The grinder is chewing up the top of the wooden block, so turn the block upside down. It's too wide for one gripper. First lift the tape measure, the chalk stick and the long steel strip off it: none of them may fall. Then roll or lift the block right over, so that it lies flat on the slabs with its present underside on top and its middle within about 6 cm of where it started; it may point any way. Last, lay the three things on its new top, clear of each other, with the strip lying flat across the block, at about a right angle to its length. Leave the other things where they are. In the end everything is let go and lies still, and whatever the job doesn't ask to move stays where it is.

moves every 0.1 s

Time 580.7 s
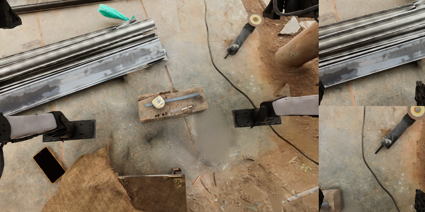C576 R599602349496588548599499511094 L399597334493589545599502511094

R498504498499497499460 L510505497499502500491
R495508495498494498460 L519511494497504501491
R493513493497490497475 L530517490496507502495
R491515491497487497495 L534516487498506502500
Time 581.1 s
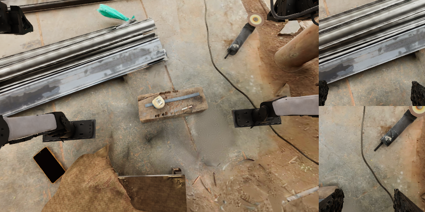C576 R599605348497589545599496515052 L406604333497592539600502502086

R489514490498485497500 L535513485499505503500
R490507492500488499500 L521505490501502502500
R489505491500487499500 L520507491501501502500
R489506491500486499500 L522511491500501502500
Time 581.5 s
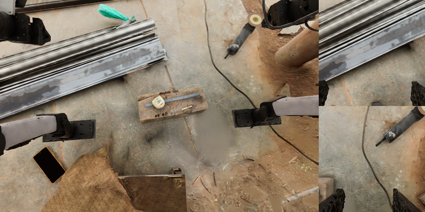C576 R597609346495591541596493526051 L416608329498593536600504494085

R488510489499485499500 L532516488499504502500
R490507491499488500500 L522508491
R489507491500488500500 L519508492501500502500
R488508491500486499500 L522510492500501502500
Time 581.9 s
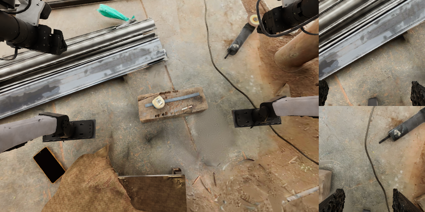C576 R595613344493593537593492536051 L427614326499595532599506486085

R487511488498484499500 L531515489499504502500
R490507491499488500500 L521510492
R490507491499488500500 L519510492500500501500
R489509490499487499500 L522512492500501501500
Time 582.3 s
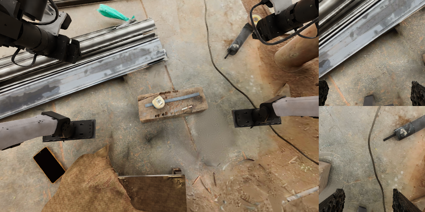C576 R593617342492594533588491546051 L436619323500596529597507478085

R487511488498485499500 L531517490498504502500
R490507490499488500500 L521512493
R490507490499488500500 L520514495498500502500
R489509489499486500500 L524517494497501502500
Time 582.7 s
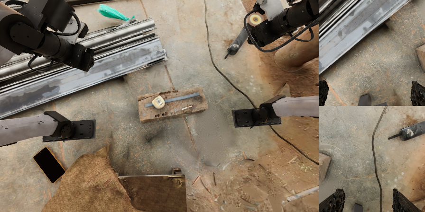C576 R591620340491595530583490555051 L444622320501596527596507472085

R488512487498484499500 L532522491496504503500
R490508489498488500500 L523516494497502502500
R490507490499488500500 L521516495498501502500
R489509490498487500500 L524516494498502502500
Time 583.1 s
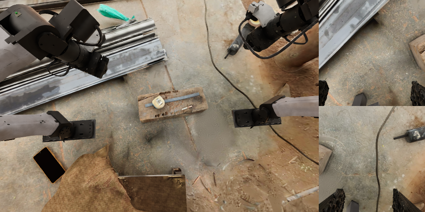C576 R589624338491596526575490565051 L455629316501598522593507464085

R488514487497485499500 L532521491496504503500
R491510489497488499500 L523517493497502502500
R490510489497488499500 L522517494497502502500
R490511489497487499500 L525517492497503502500
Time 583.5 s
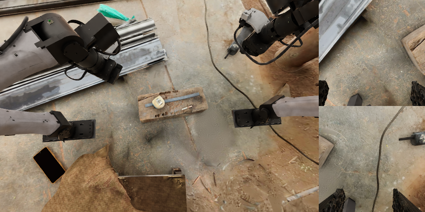C576 R587627335490597523567489573051 L464634313500598518590508457085

R489516487496485498500 L533522489496505502500
R491513489496488499500 L525517492497503502500
R490513490496488499500 L525514493497503501500
R489514490495487498500 L528514492496503500500
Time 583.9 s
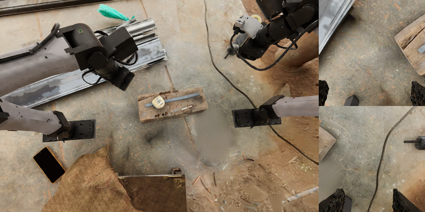C576 R585630333490597520559490580051 L473641310497599515586510451085

R488519487494485497500 L536517489495506501500
R491516489495488498500 L530510493496504499500
R491515489495488498500 L532508493496504498500
R490515489495487498500 L534508492496504498500
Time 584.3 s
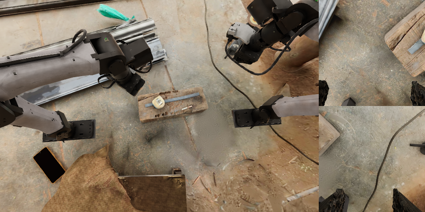C576 R583634331491598516549490587051 L481647308496599511583510444085

R488518487494485497500 L540514490495506499500
R492516488494488498500 L531511490495505499500
R492515488494488498500 L530511490495504499500
R492516487494487498500 L533510490495505499500
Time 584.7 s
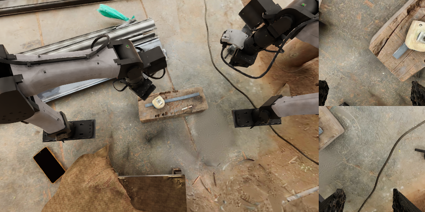C576 R581638329492599512539492592051 L491653305495600508579509439085

R489519485493485497500 L541514488494507500500
R492516487494489498500 L530512488494505500500
R492516487494488498500 L528514488494505501500
R493515486494488497500 L526513489494505501500
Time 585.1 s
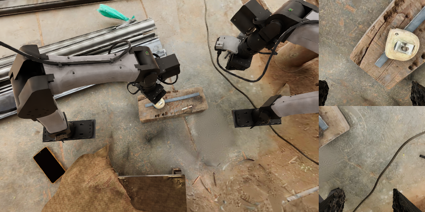C576 R578642328494599508529494596051 L501658302495600505575506434085

R492517485494487497500 L529514489494506501500
R493515486494488497500 L523514488494506501500
R495514487494490498500 L515513490495505501500
R495512488494490498500 L511512493496504500500
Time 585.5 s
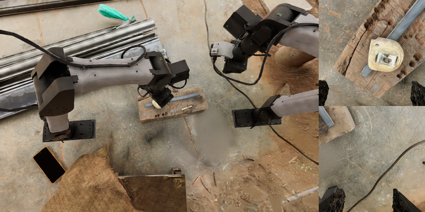C576 R576645326496600505519495598051 L508664300494600501572505431085

R496513488494491498500 L509511495497503500500
R496512488494492497500 L508511495497503500500
R497511488494493498500 L506510494497503500500
R498510488495493498500 L505510494497503501500
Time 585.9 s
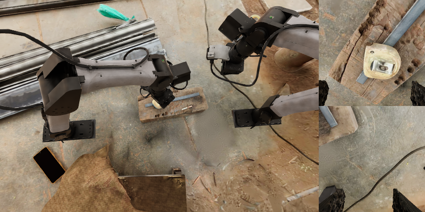C576 R575647325497600504513496599051 L509666300495600501572504430085

R499509488495494498500 L504511494497503501500
R498509488495494498500 L503513493497503502500
R499508489495495498500 L502511494497503502500
R500507489495496498500 L501508494497502502500
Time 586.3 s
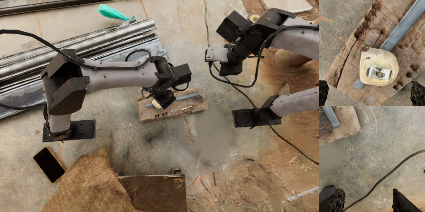C576 R574648325497600503509497600051 L511669300496600501571504430085

R501506490495497498500 L499505494497502502500
R502506490495497498500 L499504494497502502500
R502506490495497498500 L499504494497502502500
R502505490495498498500 L499504494497502502500
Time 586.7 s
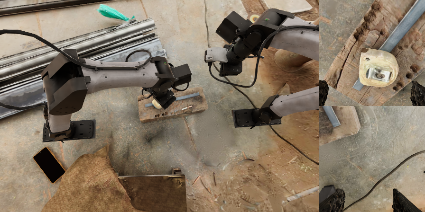C576 R574649325497600503508497600051 L511669300496600501571504430085

R502505490495498499500 L499504494497502502500
R502505490495498499500 L498504494497502502500
R502505490495498499500 L498503494497502502500
R502505490495498498500 L498501496
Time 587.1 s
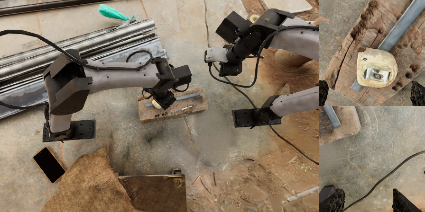C576 R574649324497600503508498600051 L511670299495600500570503429085

R502505491495498498500 L498500497
R502504491496498498500 L498500497
R502503492496498499500 L498500497
R502503492497499499500 L498500498
R503503492497499499500 L498500498
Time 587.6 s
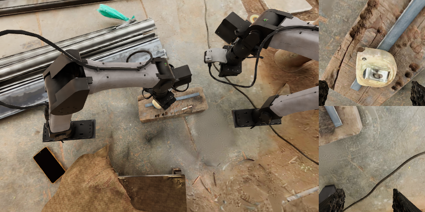C576 R574649324498600502507498600051 L511670299495600499570503429085

R503503492497499499500 L498500498
R502502493497499499500 L498499498
R501501494497499499500 L498499498
R501501494 L498499498
R501501494 L498499498
R501501494497499499500 L498499498
R501501494 L498499498
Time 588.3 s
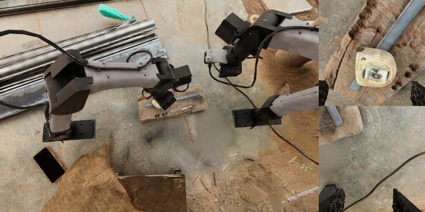C576 R574650324498600501507499600051 L511670299495600499570503428085

R501501494 L498499499
R502500495 L498499499
R502500495
R503500496
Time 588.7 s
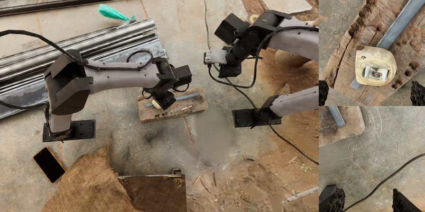C576 R573650323498600500507500600051 L511670298494600498569503428085

R503500496
R503500496
R503500496 L499503499
R503500496 L500505499
R503500497 L500507499500499500500
R503500497 L500509499
R503500498 L500511499
R502500498 L500512499500498499500
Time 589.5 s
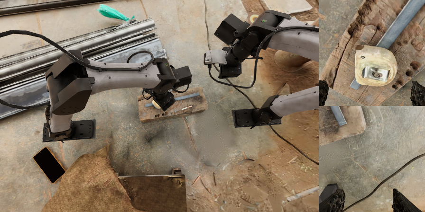C576 R574650323498600499507501600051 L511671298494600498569503428085

R502500499 L500514498
R502500499 L499516498
R502500499 L499515498501497500500
R502500499 L499516498501497500500
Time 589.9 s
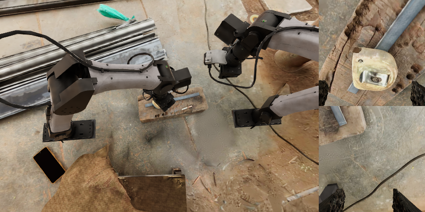C576 R574650322498600499507501600051 L511673298494600498569503428085

R502500499 L499516499501497500500
R502500499 L498515500501497500500
L498516500501496499500
L498516501501496499500
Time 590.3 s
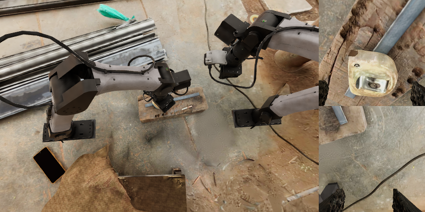C576 R574650322499600499506501600050 L511676297494600498569503428085

L499515501501496499500
L500515501501497499500
L499516501501497499500
L498515501501497500500
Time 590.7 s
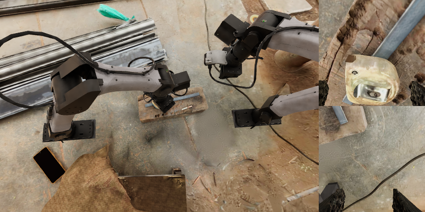C576 R574650322499600499506501600050 L511678297494600498569503428085

L497516501501497500500
L498516501501497500500
L498515501501497500500
L498515501501497500500
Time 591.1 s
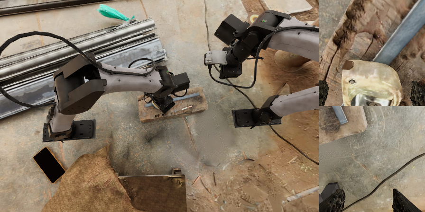C576 R574650322499600499506501600050 L511681297494600498569503428085

L497516501501497499500
L497515501501497499500
L497516500501497500500
L498515501501497500500
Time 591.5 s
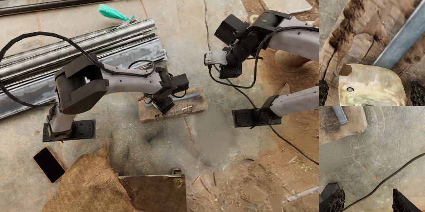C576 R574650322499600499506501600050 L511683297494600498569503428085

L498516501501497499500
L500500500500500500500
L500500500
hold
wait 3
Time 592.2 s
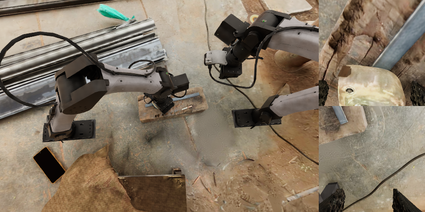C576 R574650322499600499506501600050 L511683297494600498569503428085

L500500500500500500460
L500498500500500500460
L500499500500500500460
L500499501500500500460
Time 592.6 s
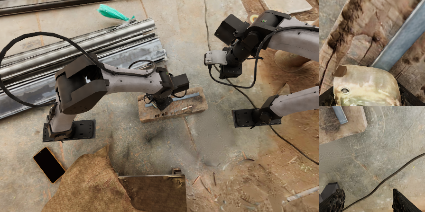C576 R574650322499600499506501600050 L511683297494600498569502428051

L500498501500500500460
L500499501500500500460
L499488501
L499478501501499500490
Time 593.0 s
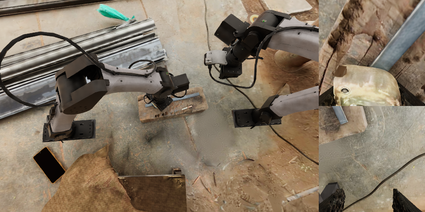C576 R574650322499600499506501600050 L511682297493600497569503428051

L487470502
L476464504501498498490
L469461505501497497490
L461465507502497497490
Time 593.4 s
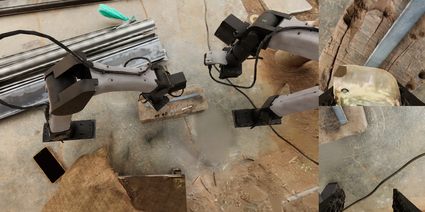C576 R574650322499600499506501600050 L505676296492600497569503428051

L456475510502497497490
L451486510501497498490
L451490510502497498490
L457490511503498495490
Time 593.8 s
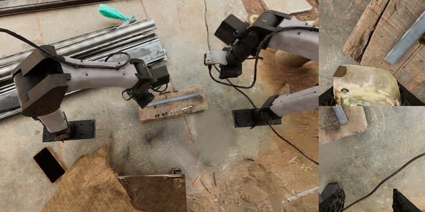C576 R574650322499600499506501600050 L489674297488599494572504431051

L461489512504498493490
L462489513504499493490
L461491513504499494490
L460492513504499494490
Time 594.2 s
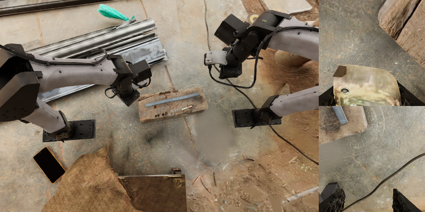C576 R574650322499600499506501600050 L475672299490599494574503432051

R493502497500498500500 L459494511504499494490
R486504494500497500500 L458494511504499495490
R481506492500496500500 L459495510505500495490
R472509490501495501500 L458495510505500495490
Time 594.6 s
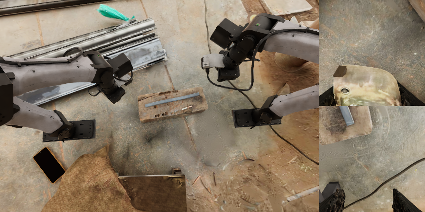C576 R572652319501600497501503600050 L460672301492599494576502435051

R465509491502496502500 L457496509505501496490
R459510492503496504500 L457496510505501496490
R452509494504496505500 L458503509504501497490
R447507495504496507500 L457509507504502498490
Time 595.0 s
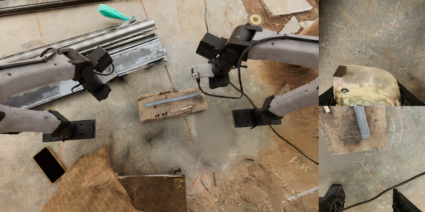C576 R564657313506600495492505600050 L446672304494600494578501437051

R449505497504497508500 L464511505504502498490
R449506495504496508500 L477518506505503498490
R448507493504496507500 L489525508506503497490
R450506494504496507500 L494527508506503497490
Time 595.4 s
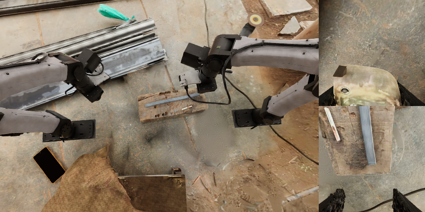C576 R553660309505600496484505599050 L439677303494600493577500436051

R449507493503496507500 L496532507505501498490
R448508492503496507500 L498533508506501498490
R450507493503496507500 L500530508506500498490
R452510492503496507500 L500531509507499498490
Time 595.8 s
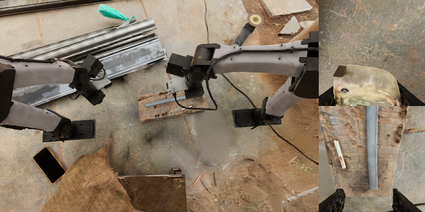C576 R543664306505600496477505597050 L438686302494599491576499435051

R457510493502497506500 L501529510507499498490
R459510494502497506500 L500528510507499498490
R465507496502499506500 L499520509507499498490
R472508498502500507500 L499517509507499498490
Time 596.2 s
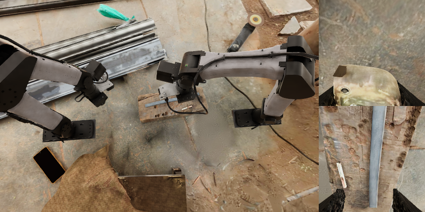C576 R535668303505600497472505596050 L439695303495600493576499435051

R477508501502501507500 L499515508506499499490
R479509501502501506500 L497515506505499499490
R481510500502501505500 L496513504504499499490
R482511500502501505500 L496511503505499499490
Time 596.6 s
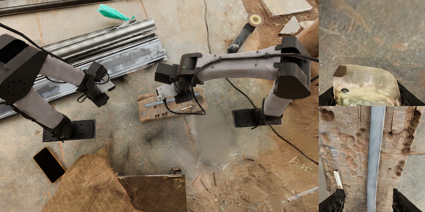C576 R533671303504600497471504596050 L439700304496600494576499435051

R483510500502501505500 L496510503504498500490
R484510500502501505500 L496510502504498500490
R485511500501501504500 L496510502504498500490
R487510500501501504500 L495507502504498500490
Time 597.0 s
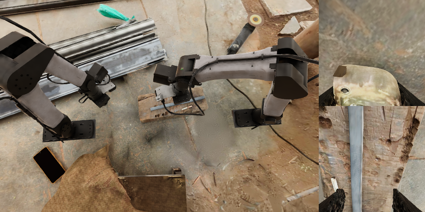C576 R531672303502600498471503596050 L439702304496600494576499435051

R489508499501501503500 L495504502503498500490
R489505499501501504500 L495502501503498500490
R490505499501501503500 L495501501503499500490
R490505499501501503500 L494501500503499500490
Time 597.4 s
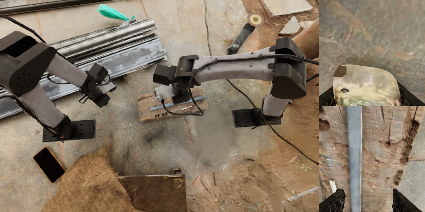C576 R531673303502600498471503596050 L439703305496600495576500435051

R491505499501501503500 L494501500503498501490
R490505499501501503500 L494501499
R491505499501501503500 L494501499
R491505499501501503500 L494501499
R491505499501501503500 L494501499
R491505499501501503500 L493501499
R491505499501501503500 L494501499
